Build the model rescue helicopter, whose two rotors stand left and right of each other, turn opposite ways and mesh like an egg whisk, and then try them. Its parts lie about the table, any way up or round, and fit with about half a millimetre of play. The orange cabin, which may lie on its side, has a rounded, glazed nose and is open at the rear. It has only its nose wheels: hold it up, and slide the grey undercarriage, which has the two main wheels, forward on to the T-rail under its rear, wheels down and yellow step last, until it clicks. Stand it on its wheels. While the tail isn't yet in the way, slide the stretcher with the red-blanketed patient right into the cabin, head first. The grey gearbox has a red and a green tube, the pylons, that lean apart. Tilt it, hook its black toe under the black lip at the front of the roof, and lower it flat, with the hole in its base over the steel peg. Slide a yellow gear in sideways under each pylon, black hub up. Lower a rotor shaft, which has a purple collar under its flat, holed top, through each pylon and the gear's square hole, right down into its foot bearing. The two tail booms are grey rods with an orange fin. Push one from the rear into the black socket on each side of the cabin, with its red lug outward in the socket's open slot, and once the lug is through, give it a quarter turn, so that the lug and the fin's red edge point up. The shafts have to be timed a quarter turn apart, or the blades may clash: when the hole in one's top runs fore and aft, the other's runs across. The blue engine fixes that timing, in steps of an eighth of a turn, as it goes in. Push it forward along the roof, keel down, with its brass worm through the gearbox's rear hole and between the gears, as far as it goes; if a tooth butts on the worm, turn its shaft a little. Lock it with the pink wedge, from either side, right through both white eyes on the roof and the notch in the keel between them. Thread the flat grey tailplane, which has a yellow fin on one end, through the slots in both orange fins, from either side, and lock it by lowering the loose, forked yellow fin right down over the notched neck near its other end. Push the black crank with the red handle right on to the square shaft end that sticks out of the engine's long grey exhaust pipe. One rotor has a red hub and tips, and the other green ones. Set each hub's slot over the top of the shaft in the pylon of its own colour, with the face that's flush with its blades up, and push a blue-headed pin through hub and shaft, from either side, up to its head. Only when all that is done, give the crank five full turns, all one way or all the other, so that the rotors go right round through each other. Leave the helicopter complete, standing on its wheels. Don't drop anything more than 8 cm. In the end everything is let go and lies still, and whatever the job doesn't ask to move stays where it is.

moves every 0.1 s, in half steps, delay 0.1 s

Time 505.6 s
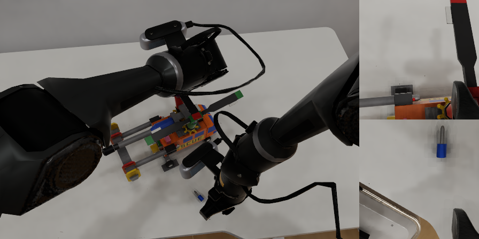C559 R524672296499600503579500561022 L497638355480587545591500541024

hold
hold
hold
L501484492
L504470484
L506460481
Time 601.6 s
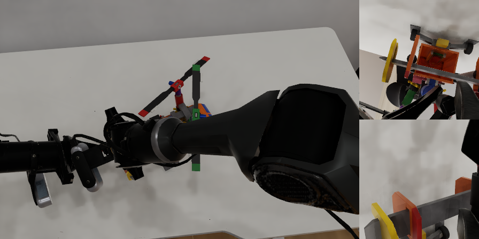C559 R470660326474586544466450580013 L457662319583548528455527585011

L514506477
L514502477
L514500477
L514498477
L514494481
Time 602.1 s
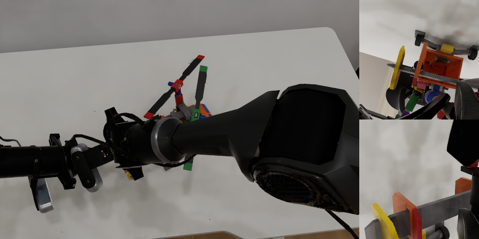C559 R470660326474586544466449579013 L458663316583549527456527585011

L512490485
L509488487
L509486489
L509484491
L509484491
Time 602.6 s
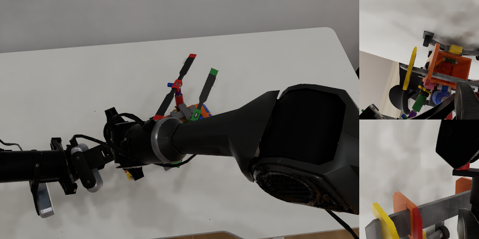C559 R470660326474586544466450579013 L459662314583549527456528585011

L507482493
L507482495
L507482495
L504482496
L504480498
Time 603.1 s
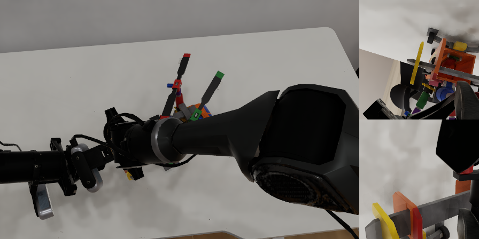C559 R470660326474586544466450579013 L459660313583549527456528586011

L504480500
L502480502
L499480506
L499480506
L497480508
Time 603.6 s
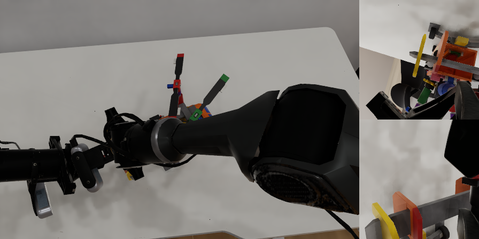C559 R470660326474586544466450579013 L459657313583548526456528585011

L497482508
L497484510
L495486512
L495486514
L492486515
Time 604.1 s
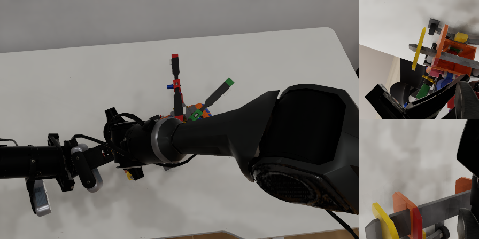C559 R470660326474586544466450579013 L459656313584548526457529585011

L492486517
L492488519
L492490519
L492492521
L492494523
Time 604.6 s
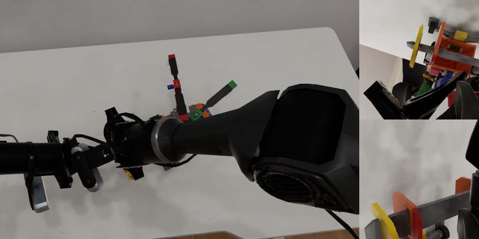C559 R470660326474586544466450579013 L459656315584548525458529586011

L490498523
L490502521
L493502513
L495502506
hold
